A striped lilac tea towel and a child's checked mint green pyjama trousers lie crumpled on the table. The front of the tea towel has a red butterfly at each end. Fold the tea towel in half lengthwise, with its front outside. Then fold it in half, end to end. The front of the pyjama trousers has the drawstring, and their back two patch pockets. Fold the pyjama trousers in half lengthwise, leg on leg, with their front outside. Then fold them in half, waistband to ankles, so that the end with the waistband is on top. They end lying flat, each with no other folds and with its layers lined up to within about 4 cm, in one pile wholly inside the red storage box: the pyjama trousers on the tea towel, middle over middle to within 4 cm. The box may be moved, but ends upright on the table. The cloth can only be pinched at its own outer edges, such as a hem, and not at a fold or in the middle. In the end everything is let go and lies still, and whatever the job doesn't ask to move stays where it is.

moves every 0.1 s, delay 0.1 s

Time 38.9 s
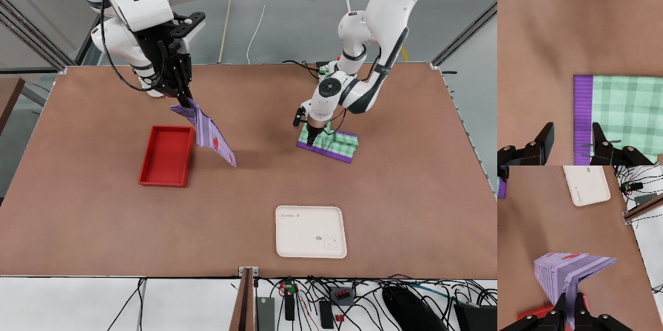C570 R456601326510596473473477407012e380571436 L570715360510599497535500594046e614569434

R474484464496490503490
R475483465496491502490
R475483466496491502490
R474483468496491502490
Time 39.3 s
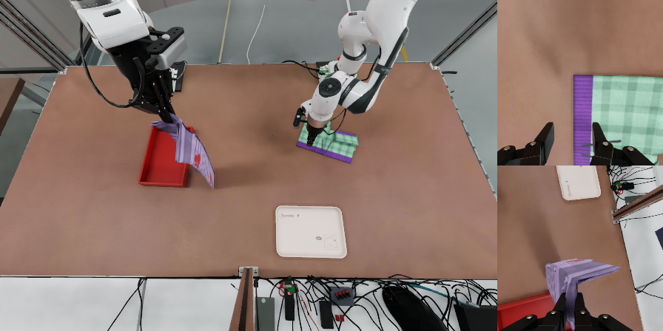C570 R447599314509595470480472406012e380573431 L570715360510599497535500594046e614569434

R473484469496490502490
R471485472496490502490
R471485474496490501490
R469486478497492501490
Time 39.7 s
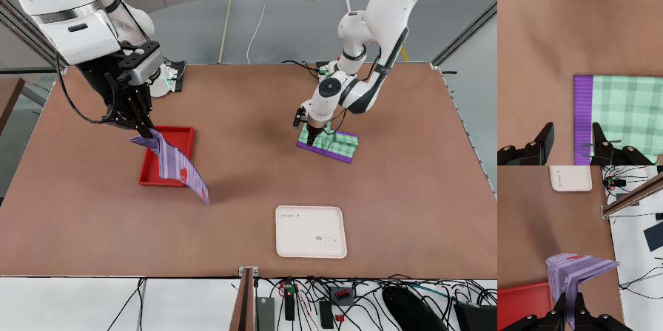C570 R437598304507594467487468406012e380574426 L570715360510599497535500594046e614569434

R468487481499494502490
R467488484500495502490
R465490486501495502490
R463492490502495502490
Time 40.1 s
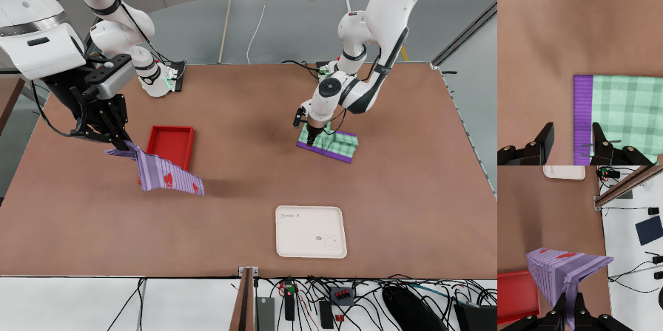C570 R425597297504594465490466407012e378575424 L570715360510599497535500594046e614569434

R461492492502496502490
R460492495502496502490
R460492496502495503490
R459493498502495503490
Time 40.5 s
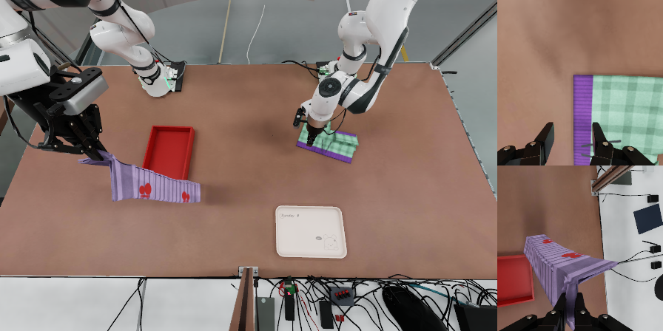C570 R411598292500594466492466406012e376576421 L570715360510599497535500594046e614569434

R459494498502495503490
R461496501502496501490
R466497504503496500490
R472498507503496499490
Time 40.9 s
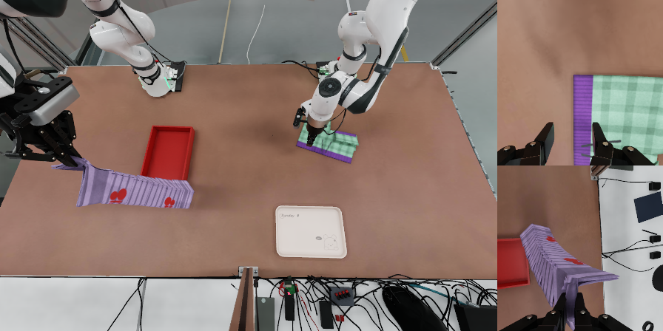C570 R397599289496594467494467406012e373576421 L570715360510599497535500594046e614569434

R485497509503496498490
R490497511503496497490
R492497512503496497490
R492497512503496497490
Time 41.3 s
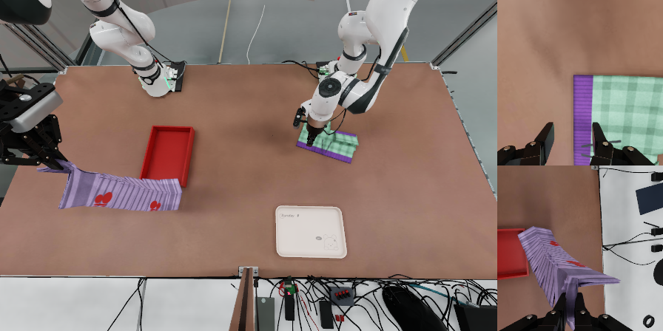C570 R391600288495595468494468406012e372576420 L570715360510599497535500594046e614569434

R492496512503496497490
R494496513503496496490
R495495513502495496490
R495495513502495496490
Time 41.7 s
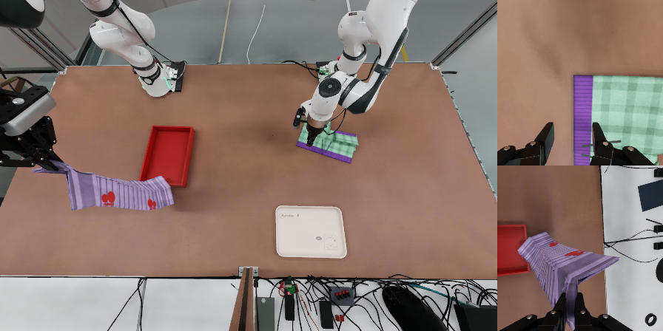C570 R387601288495595469494469405012e371576420 L570715360510599497535500594046e614569434

R495495513502496497490
R498494513502496496490
R501493513502496496490
R503492514501496496490
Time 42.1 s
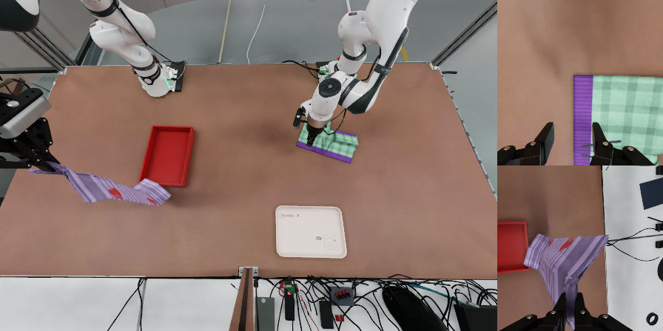C570 R385602288495595470493470405012e370576420 L570715360510599497535500594046e614569434

R504492514501496497490
R504492514501495497490
R504492514501495497490
R503492513501496497490
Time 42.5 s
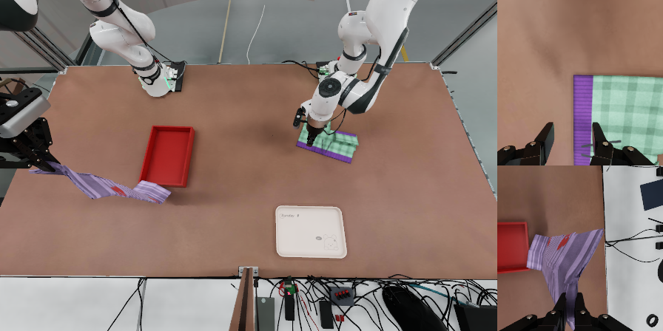C570 R386601289496595470495470405012e370576420 L570715360510599497535500594046e614569434

R502494512501498498490
R501496509
R502500505
R502502501
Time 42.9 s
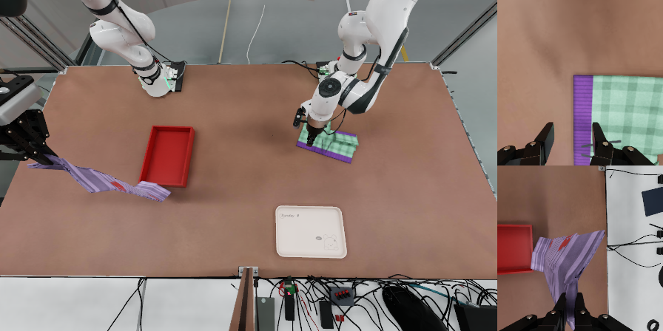C570 R386599292499596471496471405012e369574422 L570715360510599497535500594046e614569434

R502503499
R501502497
R500500497
R500499496
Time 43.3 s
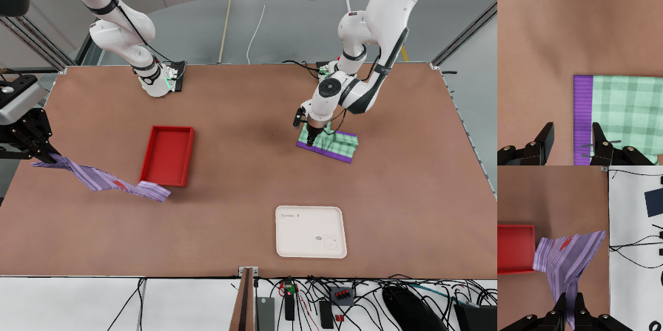C570 R386600292499596471497471404012e369574423 L570715360510599497535500594046e614569434

R500499496
R500499496
R500499496
R500499496
R500499496
R500499497
R500499497
R500499497
R500499498
R500500498
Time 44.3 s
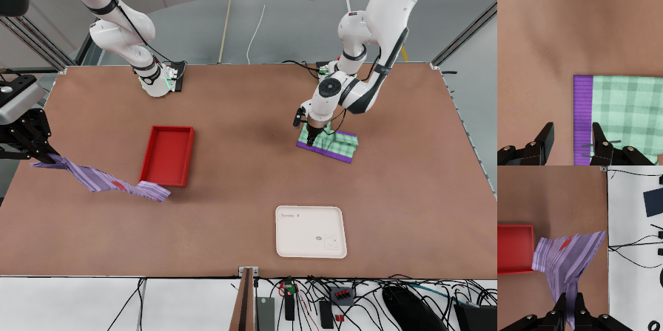C570 R386599292499596471497471404012e369574423 L570715360510599497535500594046e614569434

R500501498
R500501498
hold
hold
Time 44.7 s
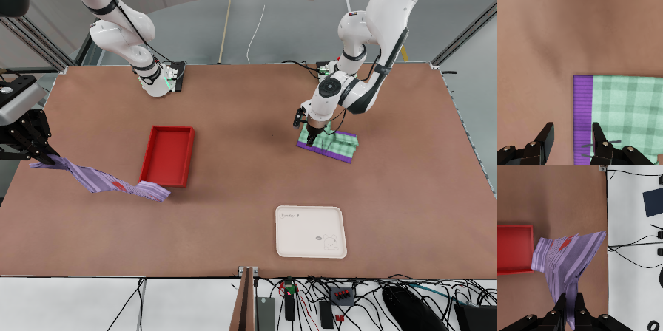C570 R386600291499596471497471405012e369574423 L570715360510599497535500594046e614569434

hold
hold
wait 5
R501496496497500500490
R503492489494500500490
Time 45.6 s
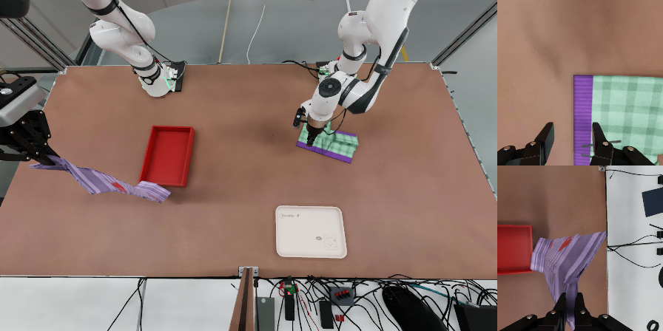C570 R386600291499595470496470405012e370574422 L570715360510599497535500594046e614569434

R504489483491500500490
R505487481489500501490
R506487480488500501490
R506488481488500502490
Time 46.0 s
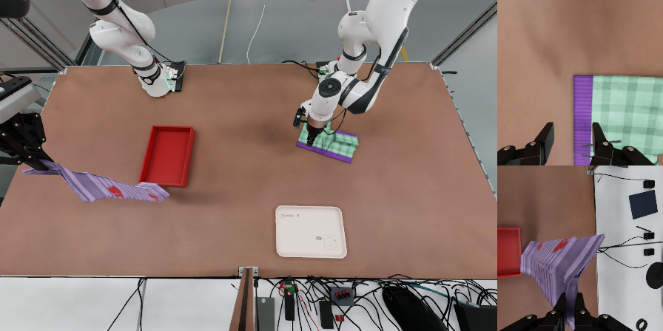C570 R387595285500592461496461408012e370574422 L570715360510599497535500594046e614569434

R505494488492500502490
R503499495495500502490
hold
hold
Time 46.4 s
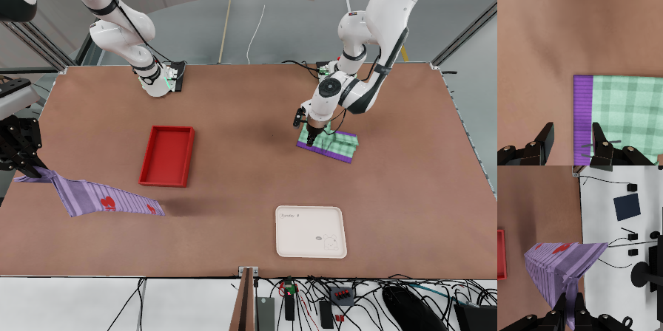C570 R389593282499590456496456410012e370574422 L570715360510599497535500594046e614569434

R500501502
R500501502
R500501504
R500500505
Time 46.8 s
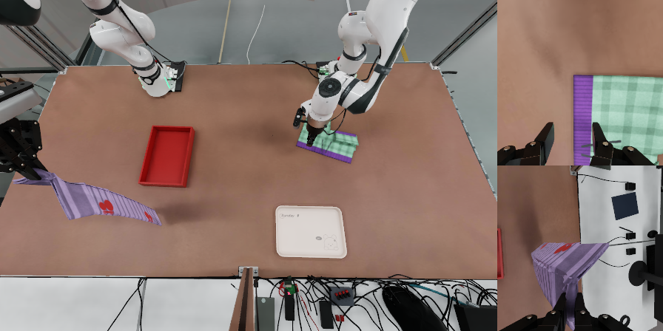C570 R389594281498589455496455411012e370574423 L570715360510599497535500594046e614569434

R500499506
R499498505
R499498504
hold
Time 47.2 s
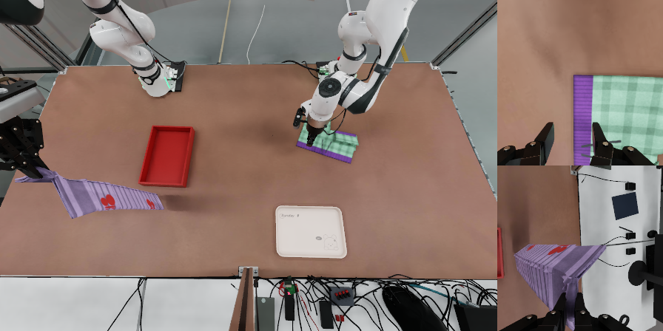C570 R389594282498589454497454411012e370574424 L570715360510599497535500594046e614569434

hold
R500501498
R501501497
R501501498
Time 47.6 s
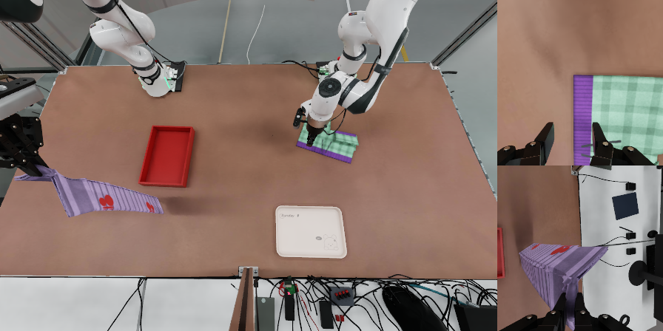C570 R389594283498589455497454411012e370573425 L570715360510599497535500594046e614569434

R500500498
R500500498
R500500498
R500500498
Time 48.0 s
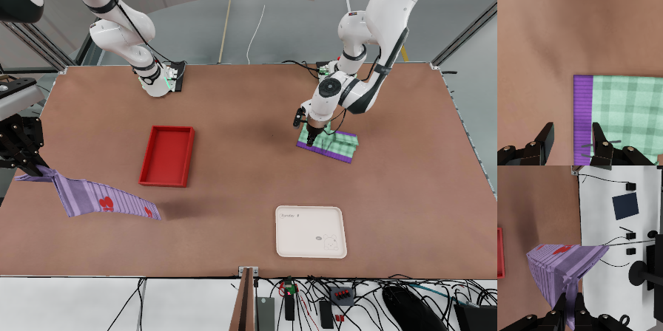C570 R389594283498589455497454411012e370573425 L570715360510599497535500594046e614569434

R500500498
R500500498
R500500498
R500500498
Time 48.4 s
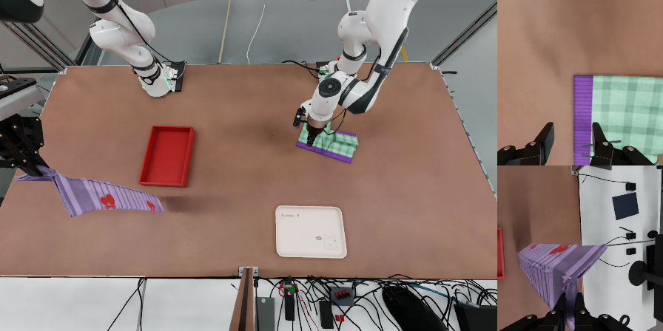C570 R389594283498589454497454411012e370573425 L570715360510599497535500594046e614569434

R500500498
R500500498
R500500498
R500500498
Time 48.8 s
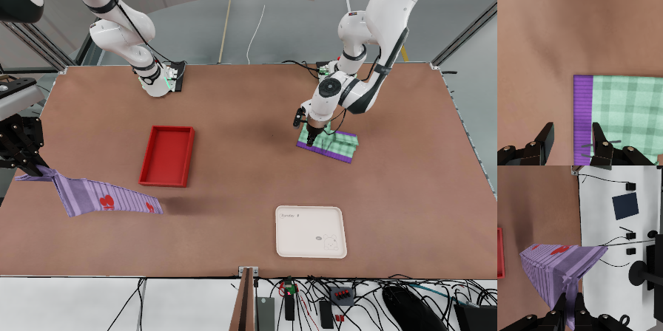C570 R389594283498589455497454411012e370573425 L570715360510599497535500594046e614569434

R500500498
R500500498
R500499498
hold
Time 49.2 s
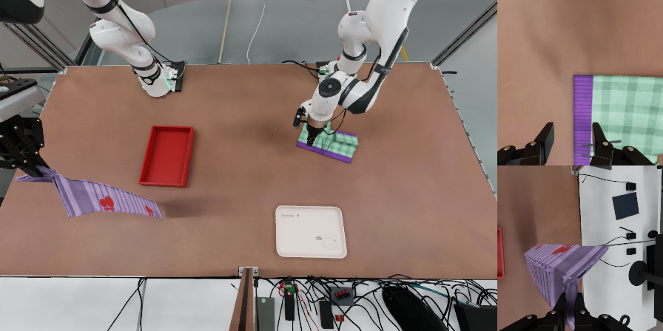C570 R389594282498589454497454411012e370573425 L570715360510599497535500594046e614569434

hold
hold
hold
hold
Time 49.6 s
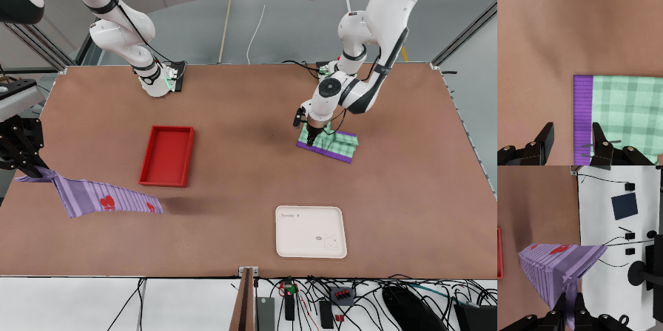C570 R389594282498589454497454411012e370573424 L570715360510599497535500594046e614569434

hold
hold
hold
hold
